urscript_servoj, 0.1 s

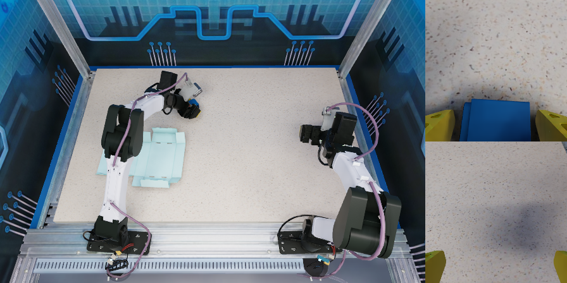R joints -15 73 39 -7 -7 -6, 354 -369 118, 76 -5 -65, -7 -100 0, 89. L joints -11 139 104 -19 26 30, 545 89 13, 39 -56 -73, -81 -59 2, 65. Camera -164 1 940, 50 0 -87, 0 -100 0
servoj([-0.2611, 1.2759, 0.6771, -0.1142, -0.1206, -0.1038]) # right
rq_move(12) # right
servoj([-0.1901, 2.4267, 1.8115, -0.3359, 0.4594, 0.5291]) # left
rq_move(76) # left

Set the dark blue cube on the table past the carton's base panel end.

rq_move(11) # right
servoj([-0.1900, 2.4266, 1.8102, -0.3323, 0.4594, 0.5293]) # left
rq_move(195) # left
